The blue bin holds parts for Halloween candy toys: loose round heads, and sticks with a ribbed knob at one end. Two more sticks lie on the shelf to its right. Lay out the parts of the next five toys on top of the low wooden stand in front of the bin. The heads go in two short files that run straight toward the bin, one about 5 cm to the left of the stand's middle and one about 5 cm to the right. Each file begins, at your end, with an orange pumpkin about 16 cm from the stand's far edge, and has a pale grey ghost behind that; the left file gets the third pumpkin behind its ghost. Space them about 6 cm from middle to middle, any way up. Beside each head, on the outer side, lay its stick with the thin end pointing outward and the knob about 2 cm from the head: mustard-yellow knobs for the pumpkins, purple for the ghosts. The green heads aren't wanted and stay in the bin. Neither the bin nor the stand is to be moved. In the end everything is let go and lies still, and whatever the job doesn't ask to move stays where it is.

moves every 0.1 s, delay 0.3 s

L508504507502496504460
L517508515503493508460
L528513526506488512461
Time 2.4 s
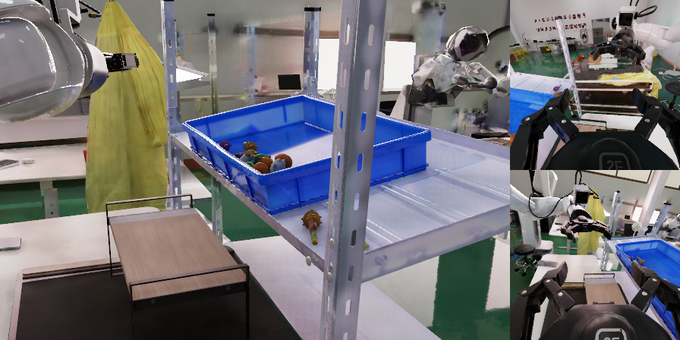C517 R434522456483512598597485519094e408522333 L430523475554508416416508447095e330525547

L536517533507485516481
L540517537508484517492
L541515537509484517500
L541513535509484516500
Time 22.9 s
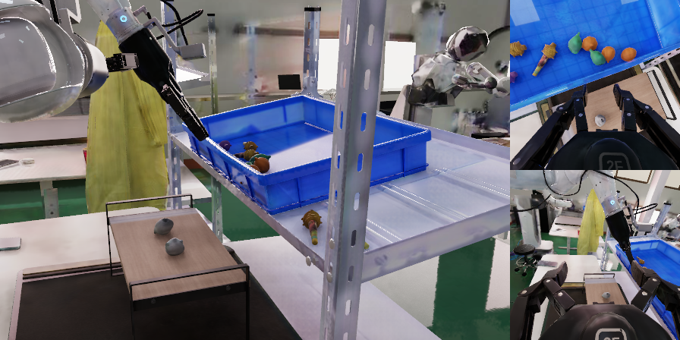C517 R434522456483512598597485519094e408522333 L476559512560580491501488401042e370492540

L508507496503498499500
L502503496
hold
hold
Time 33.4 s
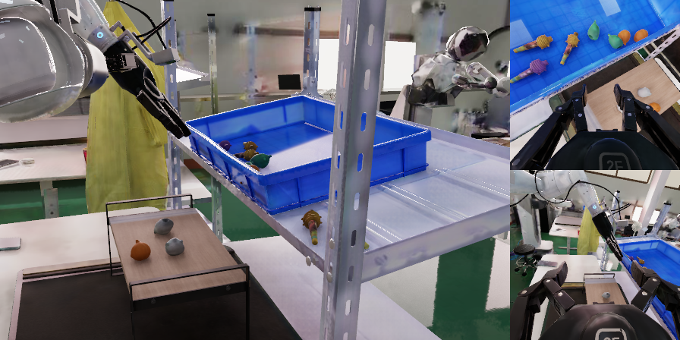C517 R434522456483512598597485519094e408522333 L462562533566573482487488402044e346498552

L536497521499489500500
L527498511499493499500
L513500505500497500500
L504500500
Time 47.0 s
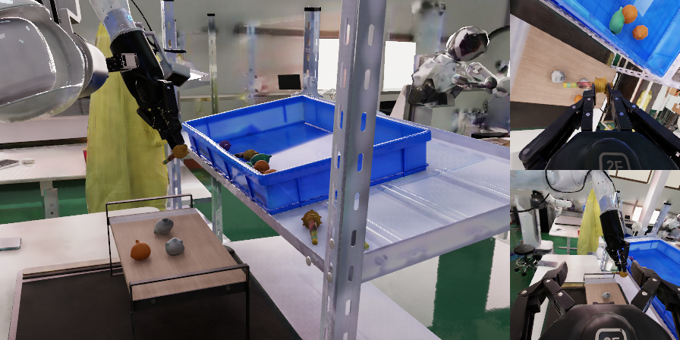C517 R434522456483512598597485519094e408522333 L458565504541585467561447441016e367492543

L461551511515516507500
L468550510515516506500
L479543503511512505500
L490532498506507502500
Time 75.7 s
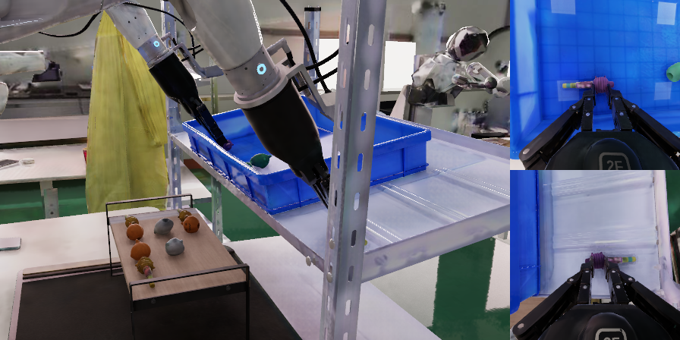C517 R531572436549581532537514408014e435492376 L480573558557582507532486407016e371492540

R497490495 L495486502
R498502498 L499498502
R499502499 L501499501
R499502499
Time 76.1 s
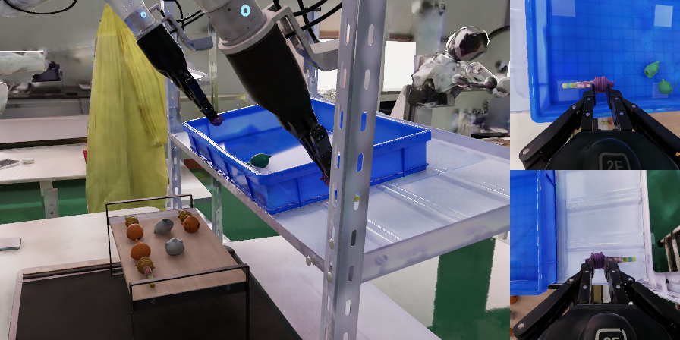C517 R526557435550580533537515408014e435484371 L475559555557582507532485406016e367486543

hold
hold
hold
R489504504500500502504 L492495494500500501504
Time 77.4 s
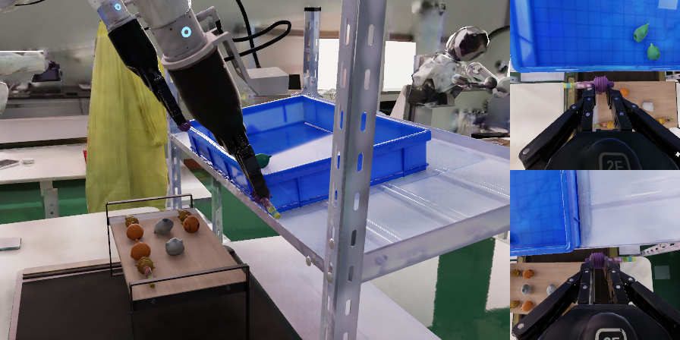C517 R498569446538587532535519408014e435488370 L457561539547588503534485407016e361484546

R453536531499498508500 L487550467495502507500
R457538531499498507500 L486553467496502507500
R466542524499499505500 L487551475497501506500
R474545518499500504500e497520517 L488547479498501505500
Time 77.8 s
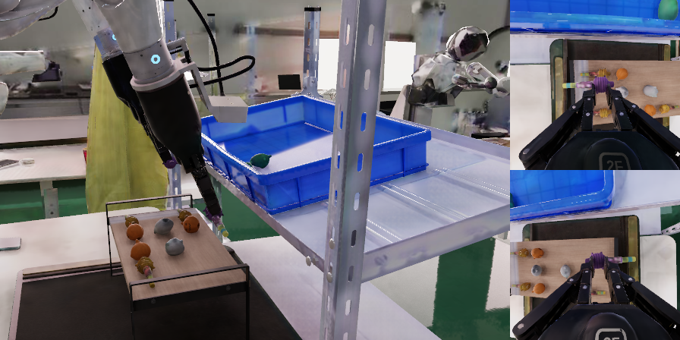C517 R479581458527591531534521408014e436493378 L451579526538592497533483407016e363489545

R486536509498501502500e497515512 L491536490500500504500
R496526504499502500500 L494527497
R502516502 L499517501501500501500
R500511500499501499500 L498512502
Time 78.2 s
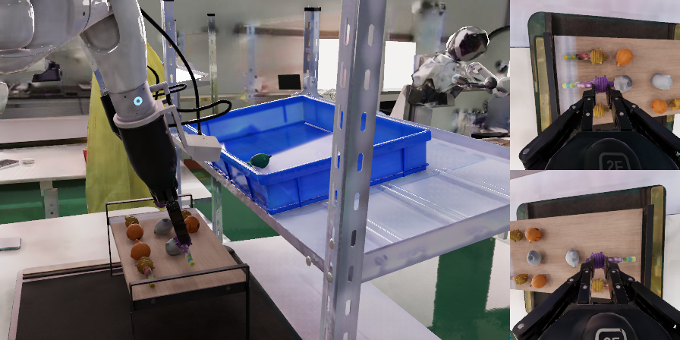C517 R466598466520593530533522408014e435500386 L446598517531595493533483407016e366498543

R501504502499501499519 L499506500501500501517
R500502502500500500519 L499504500501500501517
R500501501500500500514 L499502499500500500513
hold
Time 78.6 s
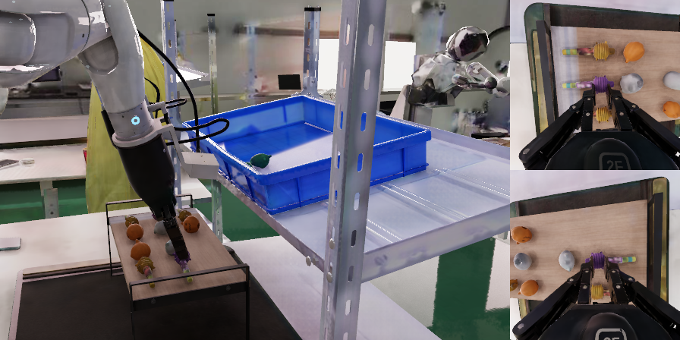C517 R466604467522593528531521407015e434504388 L446604518530595495533484407017e367501542

hold
hold
hold
R499489498500499502500 L499492500
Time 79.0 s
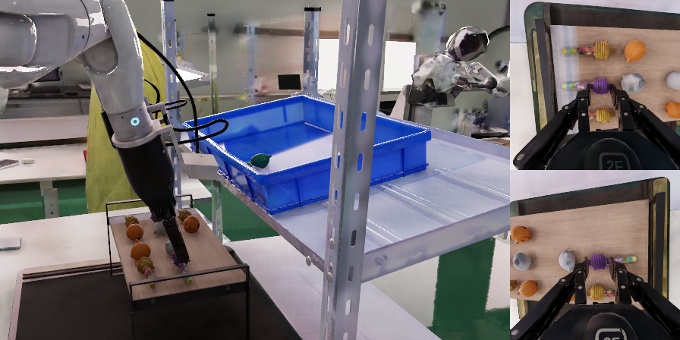C517 R466604467522593528531520407031e434504388 L446605517530595495533485407031e367501542

R497478496500497504500 L497484500
R503464486500498503515 L496473505500500500515
R507459476500499503515 L493467511500500501515
R514459465500501501510 L492465522500500500510
R519462460501503499500 L491466530
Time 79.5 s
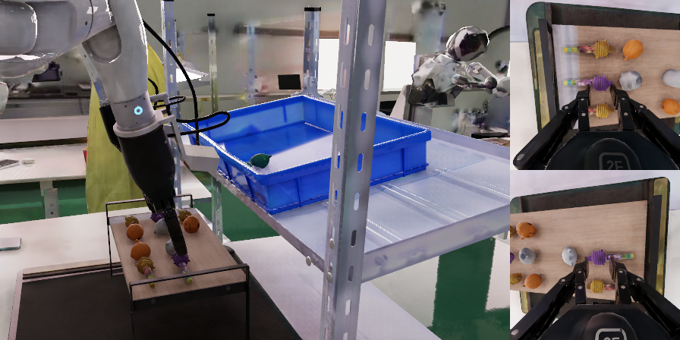C517 R465599465518594528533521408033e435500387 L444601518529596495533485407034e367499542

R519470460500502497500 L490474531
R517474465500502497500e497478468 L492479527
R511482475e497481475 L494486519500499499500
R509487483501501498500 L497490515e489488505
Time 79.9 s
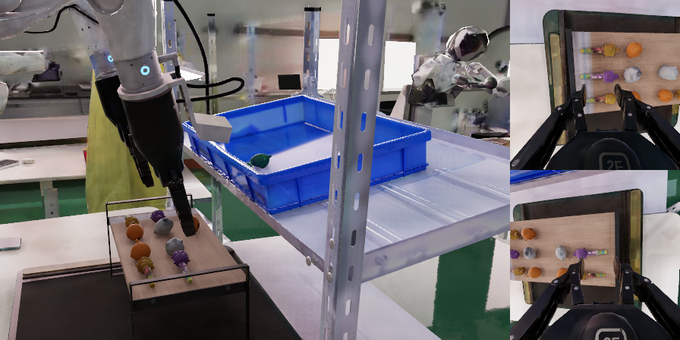C517 R471584451519594527532521407045e436491376 L440589526528596495532485407045e363492546

R503494493 L498495507e493491503
R500497498 L501496504
L501498500
hold
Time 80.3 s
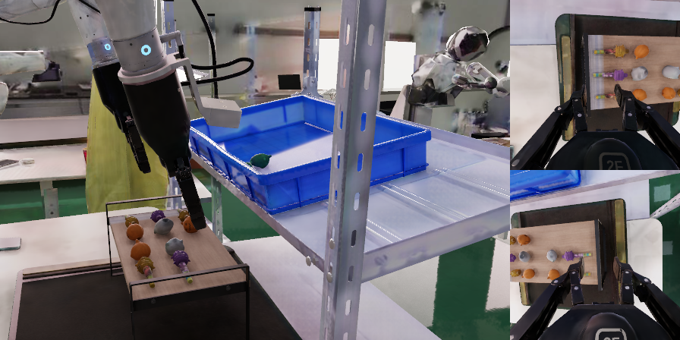C517 R476577442522594527530520407045e435485368 L438584533529596495533485407045e359489548

hold
hold
hold
hold
hold
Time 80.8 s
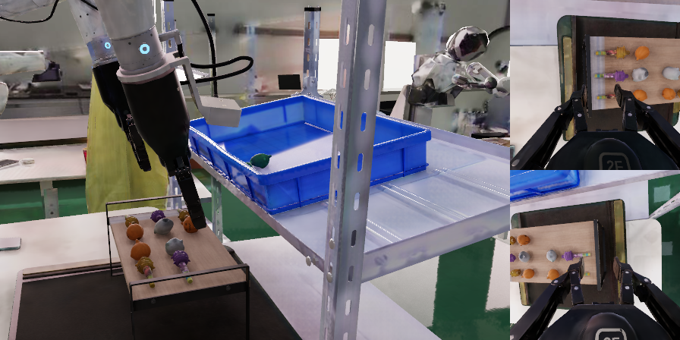C517 R476577441522594527531520407045e434485367 L438584533529596495533485407045e358488548

hold
hold
hold
hold
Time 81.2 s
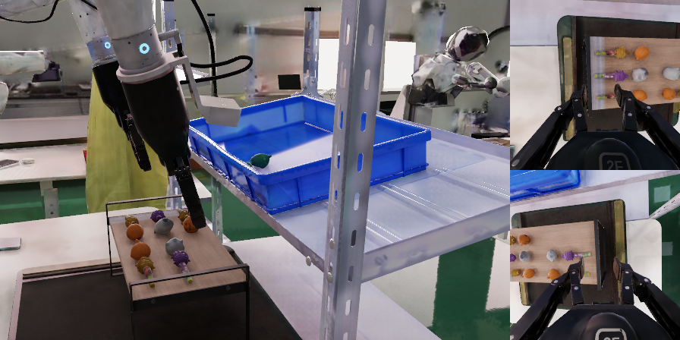C517 R476577441522594527531520407045e434485367 L438584533529596495533485407045e358488548

hold
hold
hold
hold
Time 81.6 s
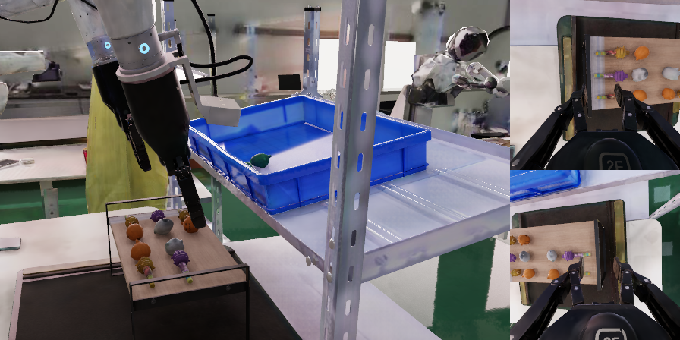C517 R476577441522594528531520407045e434485367 L438584533529595495533485407045e358488548

done
